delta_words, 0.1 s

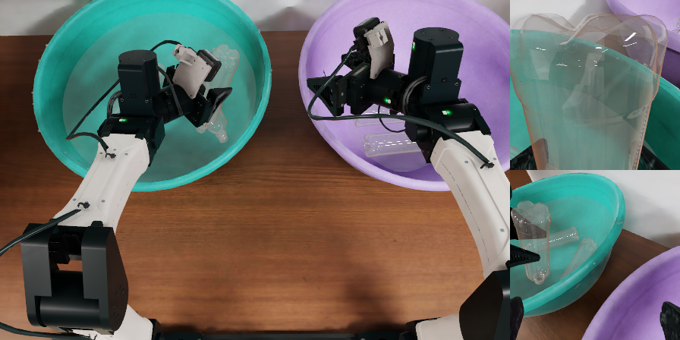R 120 617 428, -71 40 59, 69 23 68, 90. L -84 693 457, 63 44 64, 69 5 -72, 50. Camera 900, -2 93 37, 100 2 0

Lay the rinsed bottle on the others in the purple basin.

R left 40 down 1 near 11 tipaway 1 ccw 6 tipleft 8 open 1 L left 1 up 23 near 4 tipnear 1 cw 2 tipright 3 close 41
